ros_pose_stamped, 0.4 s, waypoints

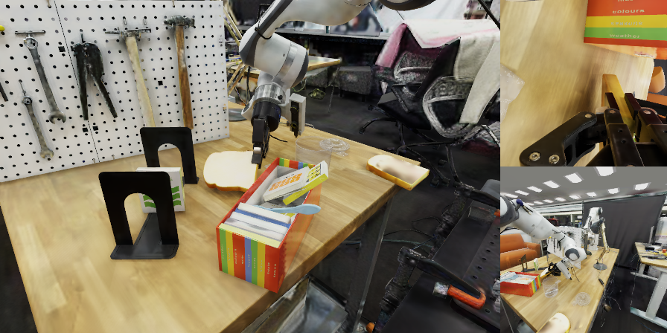R 586 93 61, -49 70 -51, -27 43 86, 14. Camera 132 528 392, 65 -59 -48, -68 -74 -1
pose: {position: {x: 0.5859, y: 0.0933, z: 0.0608}, orientation: {x: 0.252, y: -0.832, z: -0.470, w: 0.155}}
gripper: {position: 0.0142}

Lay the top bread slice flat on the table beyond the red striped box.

pose: {position: {x: 0.5801, y: 0.0934, z: 0.0535}, orientation: {x: 0.278, y: -0.823, z: -0.471, w: 0.154}}
gripper: {position: 0.0000}
